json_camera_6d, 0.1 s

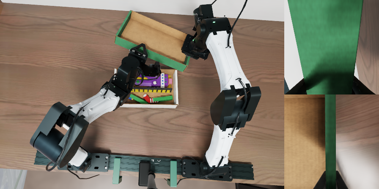R 193 -166 864, -12 13 98, 92 39 6, 8. L -4 -176 825, 29 -77 56, -25 50 83, 42. Camera 925, 1 -31 -95
{"right": {"position": [0.193, -0.166, 0.864], "rotation": [0.372, -0.913, 0.167, 0.921, 0.386, 0.055], "gripper": 0.008}, "left": {"position": [-0.004, -0.176, 0.825], "rotation": [0.923, 0.383, 0.048, -0.252, 0.505, 0.826], "gripper": 0.042}}

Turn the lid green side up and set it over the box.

{"right": {"position": [0.193, -0.166, 0.864], "rotation": [0.372, -0.913, 0.169, 0.921, 0.386, 0.056], "gripper": 0.000}, "left": {"position": [0.000, -0.175, 0.827], "rotation": [0.921, 0.388, 0.027, -0.240, 0.513, 0.824], "gripper": 0.036}}
